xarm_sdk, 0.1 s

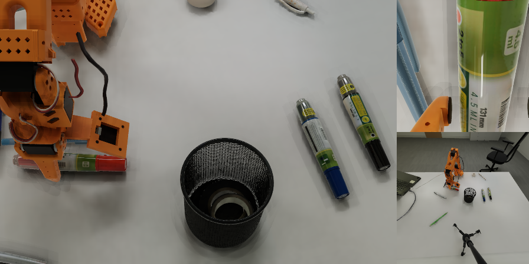R 186 -54 23, 0 0 -100, 95 -30 0, 33. Camera 477 33 581, -44 12 -89, 27 96 0
arm.set_servo_cartesian([186.1, -54.4, 22.6, -179.9, -0.2, 72.6])
arm.set_gripper_position(209)

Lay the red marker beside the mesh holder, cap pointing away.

arm.set_servo_cartesian([186.4, -56.2, 16.0, -179.4, -0.2, 72.5])
arm.set_gripper_position(128)
